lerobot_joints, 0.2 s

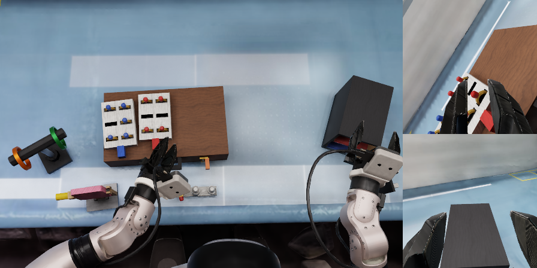R joints 3 -41 -26 -40 58 38 -35, 302 -314 215, 93 -37 -9, -37 -93 1, 60. L joints -14 69 -38 -49 -16 34 25, 292 102 142, 90 -34 -25, -41 -56 -72, 19. Camera 98 33 940, 27 0 -96, 0 -100 0
{"right_j1.pos": 3.5, "right_j2.pos": -40.9, "right_j3.pos": -26.1, "right_j4.pos": -39.9, "right_j5.pos": 58.4, "right_j6.pos": 38.1, "right_j7.pos": -34.8, "right_grip.pos": 72, "left_j1.pos": -13.6, "left_j2.pos": 68.9, "left_j3.pos": -38.5, "left_j4.pos": -49.2, "left_j5.pos": -16.5, "left_j6.pos": 34.1, "left_j7.pos": 25.0, "left_grip.pos": 23}

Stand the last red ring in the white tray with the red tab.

{"right_j1.pos": 3.5, "right_j2.pos": -40.9, "right_j3.pos": -26.1, "right_j4.pos": -39.9, "right_j5.pos": 58.4, "right_j6.pos": 38.1, "right_j7.pos": -34.8, "right_grip.pos": 72, "left_j1.pos": -14.8, "left_j2.pos": 75.7, "left_j3.pos": -38.3, "left_j4.pos": -48.4, "left_j5.pos": -13.5, "left_j6.pos": 28.3, "left_j7.pos": 18.9, "left_grip.pos": 24}
